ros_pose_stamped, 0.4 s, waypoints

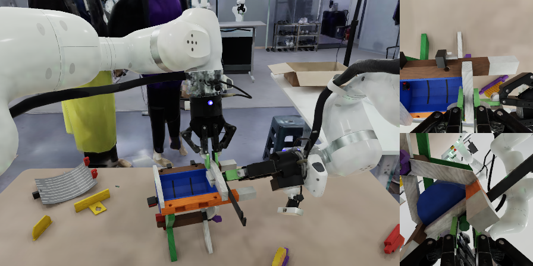R 478 -72 182, -27 96 -1, -74 -20 65, 25. L 520 -31 193, -24 -8 -97, 27 -96 1, 14. Camera -90 -28 567, 90 3 -44, 3 -100 -2
right_pose: {position: {x: 0.4782, y: -0.0720, z: 0.1825}, orientation: {x: -0.384, y: 0.600, z: 0.671, w: 0.206}}
right_gripper: {position: 0.0248}
left_pose: {position: {x: 0.5195, y: -0.0314, z: 0.1925}, orientation: {x: 0.982, y: 0.137, z: -0.127, w: 0.022}}
left_gripper: {position: 0.0143}

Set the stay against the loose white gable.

right_pose: {position: {x: 0.4782, y: -0.0720, z: 0.1825}, orientation: {x: -0.385, y: 0.600, z: 0.670, w: 0.205}}
right_gripper: {position: 0.0243}
left_pose: {position: {x: 0.5195, y: -0.0314, z: 0.1925}, orientation: {x: 0.982, y: 0.136, z: -0.128, w: 0.023}}
left_gripper: {position: 0.0293}
